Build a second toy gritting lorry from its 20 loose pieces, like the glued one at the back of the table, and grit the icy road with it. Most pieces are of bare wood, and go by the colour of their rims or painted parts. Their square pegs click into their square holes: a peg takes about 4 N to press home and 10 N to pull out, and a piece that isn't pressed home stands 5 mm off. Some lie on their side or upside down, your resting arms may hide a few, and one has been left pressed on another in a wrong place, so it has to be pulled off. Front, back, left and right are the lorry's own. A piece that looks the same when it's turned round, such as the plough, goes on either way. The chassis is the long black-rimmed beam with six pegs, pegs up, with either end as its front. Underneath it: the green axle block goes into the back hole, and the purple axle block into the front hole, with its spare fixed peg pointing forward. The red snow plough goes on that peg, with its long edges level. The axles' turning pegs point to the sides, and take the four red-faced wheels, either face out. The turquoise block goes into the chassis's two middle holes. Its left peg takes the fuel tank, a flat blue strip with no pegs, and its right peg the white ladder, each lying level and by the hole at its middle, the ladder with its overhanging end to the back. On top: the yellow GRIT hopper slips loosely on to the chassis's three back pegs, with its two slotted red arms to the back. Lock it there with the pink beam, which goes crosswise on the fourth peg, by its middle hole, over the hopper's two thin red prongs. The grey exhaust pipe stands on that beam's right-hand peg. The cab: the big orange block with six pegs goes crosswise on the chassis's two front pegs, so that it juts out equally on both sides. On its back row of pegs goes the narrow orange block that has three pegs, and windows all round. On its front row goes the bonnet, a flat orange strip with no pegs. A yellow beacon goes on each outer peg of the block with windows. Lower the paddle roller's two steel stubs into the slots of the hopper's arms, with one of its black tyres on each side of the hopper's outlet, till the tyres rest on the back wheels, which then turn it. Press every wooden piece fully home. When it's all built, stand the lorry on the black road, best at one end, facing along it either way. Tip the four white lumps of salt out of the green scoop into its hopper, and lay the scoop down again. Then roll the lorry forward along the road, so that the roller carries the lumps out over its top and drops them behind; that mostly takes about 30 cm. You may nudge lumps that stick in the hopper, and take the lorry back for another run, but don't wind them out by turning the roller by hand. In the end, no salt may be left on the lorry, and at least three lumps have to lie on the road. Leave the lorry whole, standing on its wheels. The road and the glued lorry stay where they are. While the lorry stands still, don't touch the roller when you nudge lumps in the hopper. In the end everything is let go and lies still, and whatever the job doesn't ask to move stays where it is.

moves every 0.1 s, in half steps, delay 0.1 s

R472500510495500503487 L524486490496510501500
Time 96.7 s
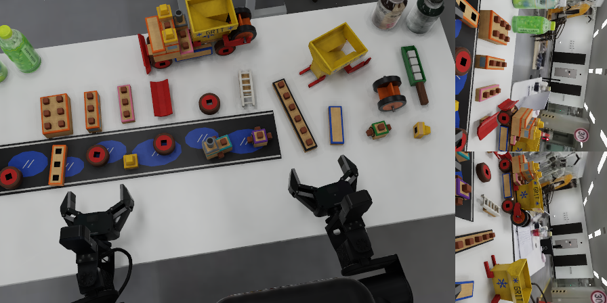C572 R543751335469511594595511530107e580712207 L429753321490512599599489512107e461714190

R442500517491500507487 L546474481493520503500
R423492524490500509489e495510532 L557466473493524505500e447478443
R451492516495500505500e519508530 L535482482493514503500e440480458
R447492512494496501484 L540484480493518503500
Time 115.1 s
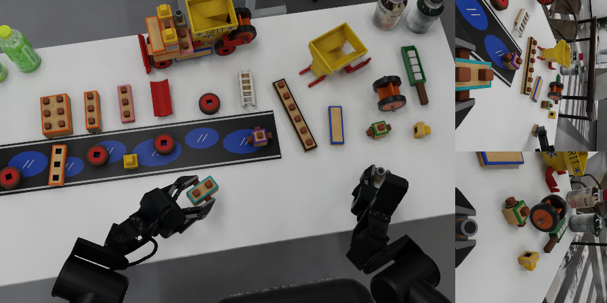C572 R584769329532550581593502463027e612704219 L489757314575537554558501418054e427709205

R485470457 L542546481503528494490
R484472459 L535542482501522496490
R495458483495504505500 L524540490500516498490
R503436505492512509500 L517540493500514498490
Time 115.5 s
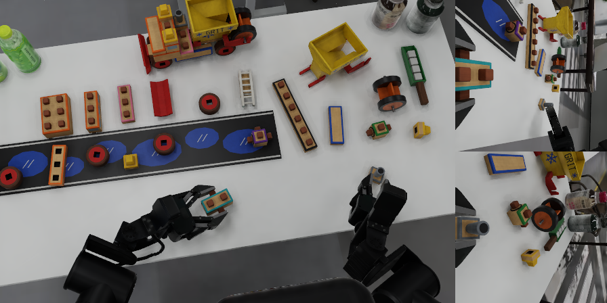C572 R582765322532551580592502462027e614702216 L495764311584534542545501411054e430710211

R505420517494514509500 L517542493500512498490
R524436524490518514506 L511534498
R547444536487522518506 L502530500
R539458533496516510500 L498516502
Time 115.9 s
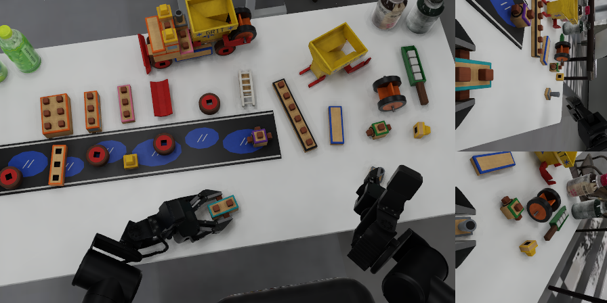C572 R584754324535563569587506451030e617701218 L498772309587533537539501408054e434712217

R544474528496516510500e497504508 L500506502
R559494522487520516500e496504512
R555486525492518509500
R556486527492520509500
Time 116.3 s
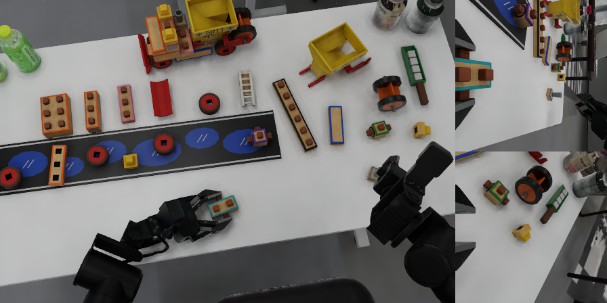C572 R593751328537571560580509440033e618701221 L498773310587533537539501408054e435712218

R563494526485524518500
R552488527492518511500
R531490533492518509500
R517504535485522516500
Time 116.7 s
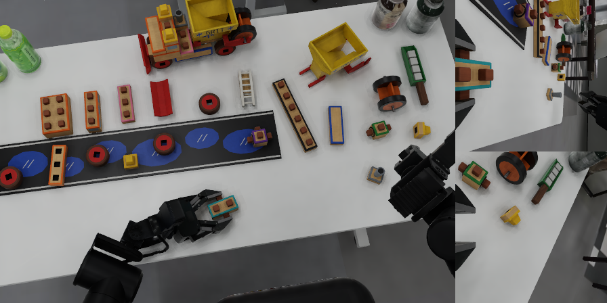C572 R602752332537581546569510428033e616702229 L498773310587533537539501408054e435712218

R494504552487526518506
R469510556487528520506
R467506539492516513500
R467506539492514511500
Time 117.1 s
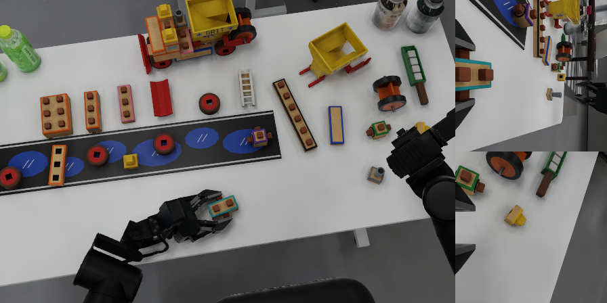C572 R598754341533589532556509417038e609706241 L498773310587533537539501408054e435712218

R457514542488520514500
R457510538491516515500
R472508536492514511500
R480512533489516508500e524458577
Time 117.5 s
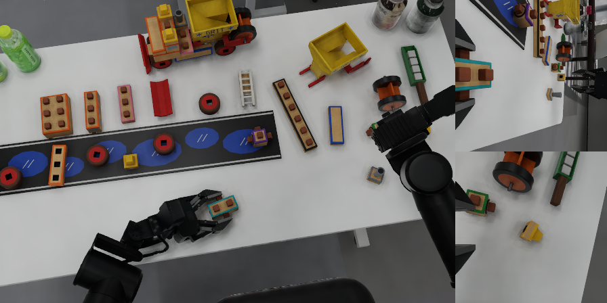C572 R590758346525595520544508410038e605704253 L498773310587533537539501408054e435712218

R484510534491514507500e505468568
R489502529495510503500
R496506522495510505507
R495510517495510507507
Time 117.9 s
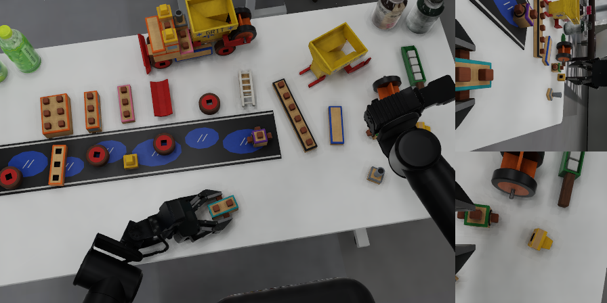C572 R588761351523596513537504407039e606700263 L498773310587533537539501408054e435712218

R499508516495508505505
R499504516497508506500e500484526
R499504516497508506500e502482527
R506504515496506501500
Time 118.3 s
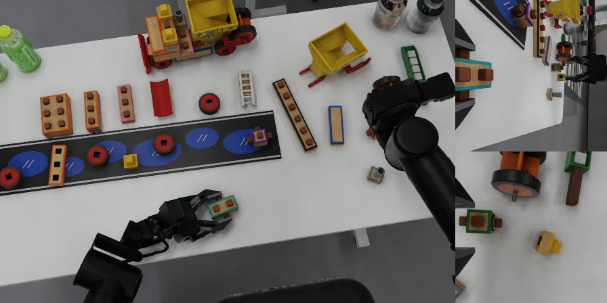C572 R586763353518598507531501405044e604698267 L498773310587533537539501408054e435712218

R502506514495508503500
R498504512497506504500
R499500508
R501496504e510492504
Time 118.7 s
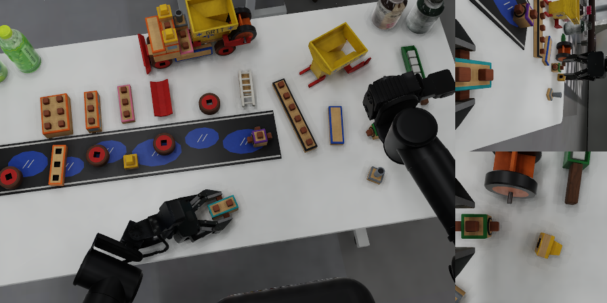C572 R587765355517598504528499404044e602697270 L498773310587533537539501408054e435712218

R502496502e512492504
R505494505
R502498502
hold
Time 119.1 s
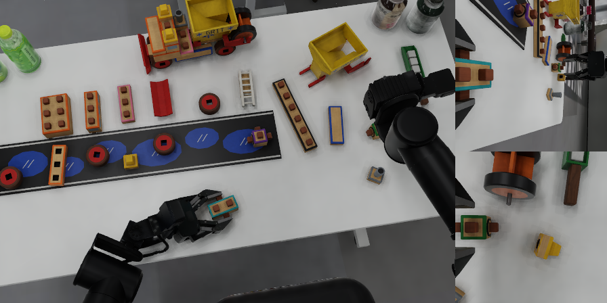C572 R587764355517598505528500404044e603696271 L498773310587533537539501408054e435712218

hold
hold
hold
hold
hold
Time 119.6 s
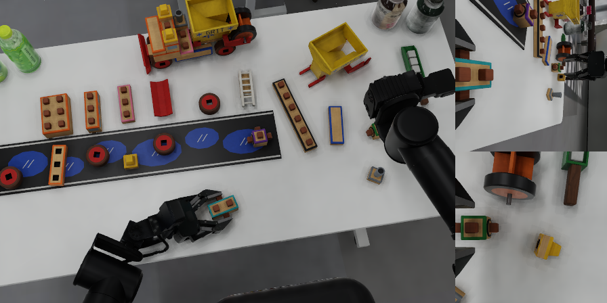C572 R587764355517598504527500404044e603696271 L498773310587533537539501408054e435712218

R504526503 L500502498500500500514
R506548503502500500500 L500502498500500500511
R503542496 L498500500500500500509
R501532496 L494496497
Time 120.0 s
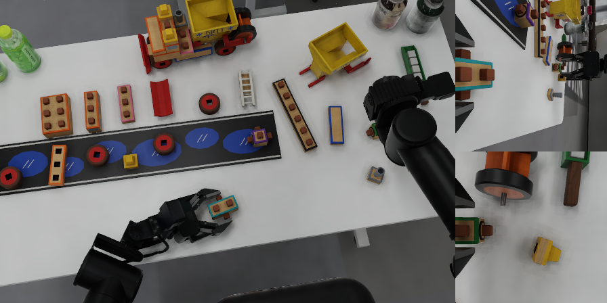C572 R588770356517598506527501404044e602697271 L498773310587533537539501408063e435712218

R502534498 L490496496
R502524498 L492496497
R500510498e507492507 L487492496
R498504500e511490506 L481488493
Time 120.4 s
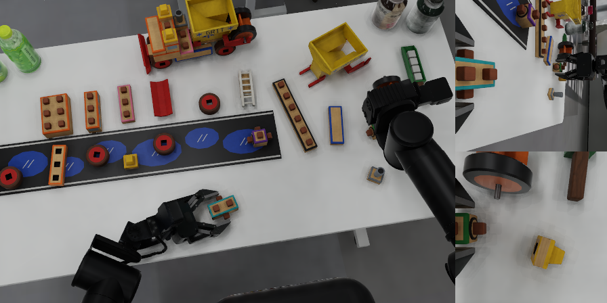C572 R588775356516599505527501404044e601697272 L496773309587533536539500408063e434712217

L481488495
R500502500 L485488495
L487488496
L487486496
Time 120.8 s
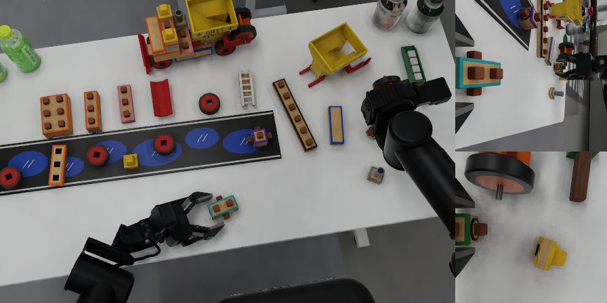C572 R588775356517598506527501404044e602696273 L493772307587534537539500408063e432711215

R502504498 L486486498
L488488498
R500502500500500500460e507492505 L494492499
R498502500500500500460e507492505 L498492502
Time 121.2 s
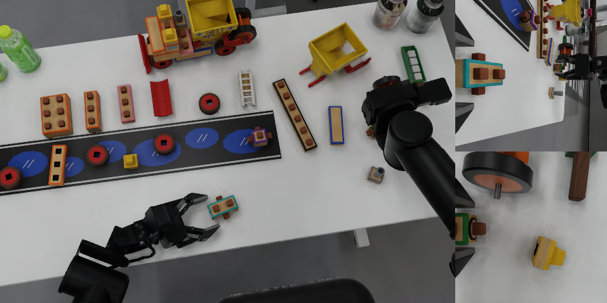C572 R588775356516599505527501404033e602695273 L491771306587534537539500408063e430710214

R502498500500498498467 L500492502
R500500500500500500470 L500492502
R500502498500500502469 L500492502
R500502498500500500469 L499492504
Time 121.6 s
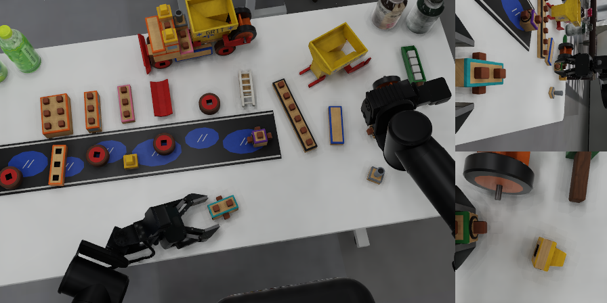C572 R588775356516598506527501404031e603695273 L491771306587534537539500408063e430710214

L500494502
hold
hold
hold
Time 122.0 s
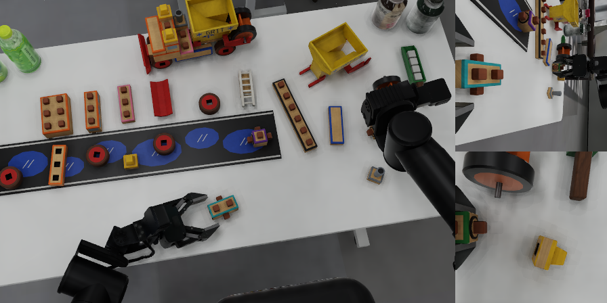C572 R588775356517598505528501404031e604695273 L491770307587533537539501408063e430710214

hold
R474478486500484500490
R448456469500468500490
R438464459500462500490
R440480458500462500490
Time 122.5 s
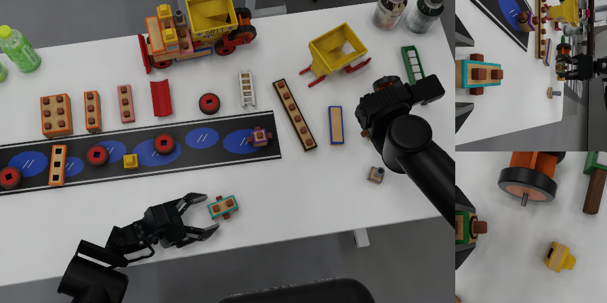C572 R580768352515598509544502410031e607694271 L491770307587533537539501408063e430710214

R464492472498476500490
R464496472498476500490e516488501
R451498466498468500490e518486503
R437494461500460498490
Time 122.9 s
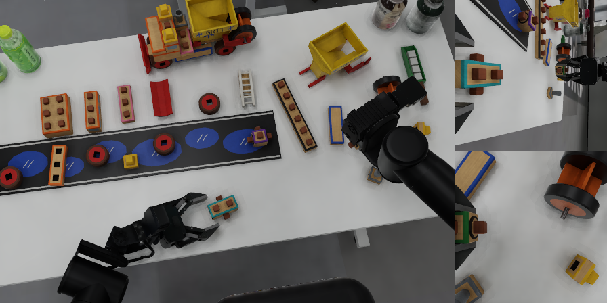C572 R571767345513599511561501421031e611693269 L491770307587533537539501408063e430710214

R437494463500462498490
R437494461500462500490
R437494461500462500490
R437494463500460500490
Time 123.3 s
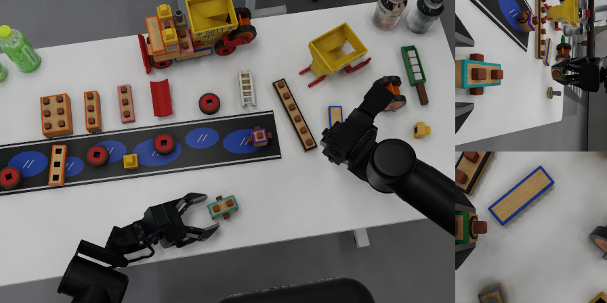C572 R559766339510598514579501438031e612692269 L491770307587533537539501408063e430710214

R437494463500460500490e499486516
R435492463500462500490e497486520
R439492464500462498490
R441504466500464500490
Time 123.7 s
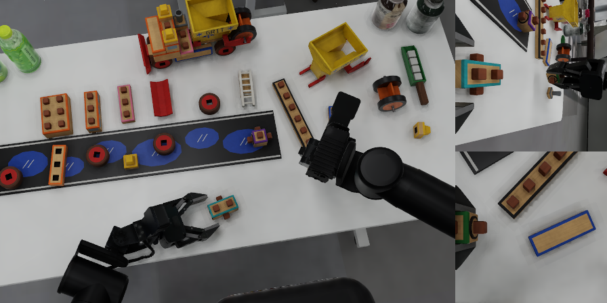C572 R545765330506598516594500465031e611691271 L491770307587533537539501408063e430710214

R444514469500468500490
R458516475500476500490
R472522483500484500490
R481526491500490500490e490496513
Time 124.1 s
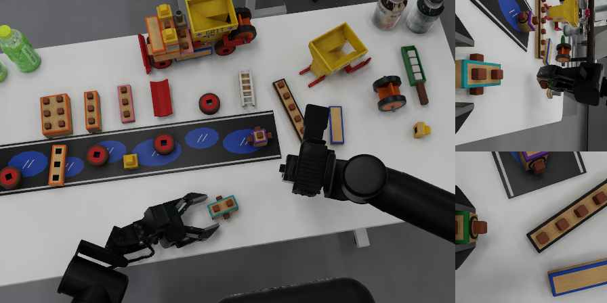C572 R537768325503598518598501482031e608691273 L491770307587533537539501408063e430710214

R487526492500492500490e490494514
R490518496500492498490
R492516497
R490512496
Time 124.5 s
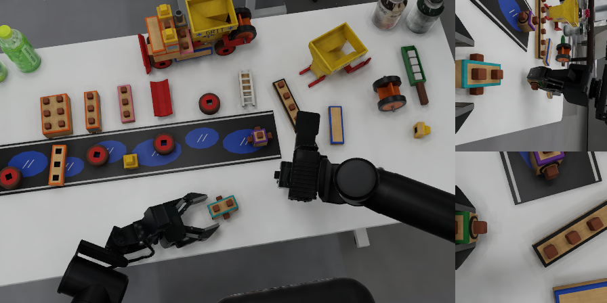C572 R535772324502598518599500487031e607691275 L491770307587533537539501408063e430710214

R494512497
R496514497
R498518498
R499514496
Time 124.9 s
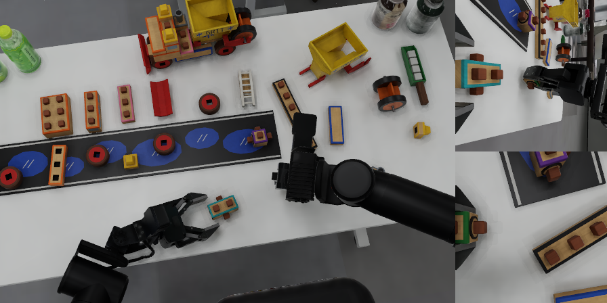C572 R534774324502598518599500487031e606692275 L491770307587533537539501408063e430710214

R499508496
R498504498e501494506
R498504498e501494506
hold
